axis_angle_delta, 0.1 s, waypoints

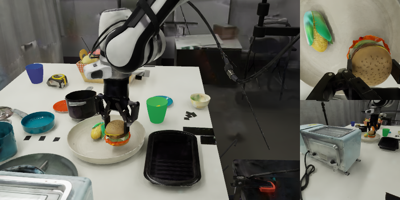R 545 -285 83, 2 7 -100, -92 39 1, 63. Camera 413 460 566, 4 -89 -46, -100 -4 0

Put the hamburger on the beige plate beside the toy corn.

position: 1.3 -0.2 -3.2; rotation: 0.67 -0.33 0.67 1.8; gripper: 2.4
